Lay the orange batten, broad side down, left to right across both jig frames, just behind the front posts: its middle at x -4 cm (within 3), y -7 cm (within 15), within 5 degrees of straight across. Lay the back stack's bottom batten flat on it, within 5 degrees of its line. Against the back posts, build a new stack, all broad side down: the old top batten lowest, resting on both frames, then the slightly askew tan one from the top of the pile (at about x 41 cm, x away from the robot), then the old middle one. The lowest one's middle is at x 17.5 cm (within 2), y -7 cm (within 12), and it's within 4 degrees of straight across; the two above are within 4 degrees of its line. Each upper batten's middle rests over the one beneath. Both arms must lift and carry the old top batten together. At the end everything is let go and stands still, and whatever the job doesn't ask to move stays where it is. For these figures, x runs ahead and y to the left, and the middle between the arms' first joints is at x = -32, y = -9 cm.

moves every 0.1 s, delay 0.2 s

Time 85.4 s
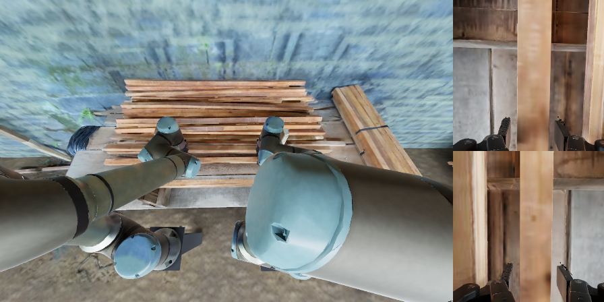C560 R548685342500600500501500400045 L445686340500600500499500600045

R500497500500500500460 L501497500500500500460
R500497499500500500469 L500497500500500500468
R500494500500500499469 L500494501500500500468
R500491499500500499469 L500492500500500500468
R500488499 L501488500
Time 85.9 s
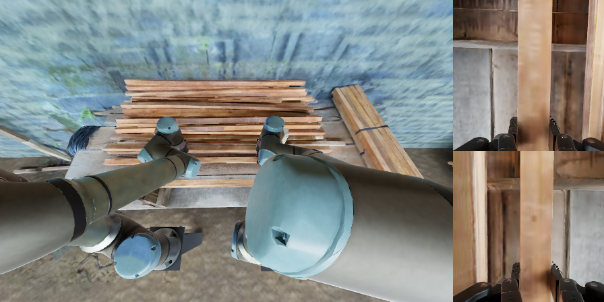C560 R548684341500600500501500400031 L445685340500600500499500600032

R500488499 L501487500
R500492500 L501491500
R500496500 L501496501
hold
hold
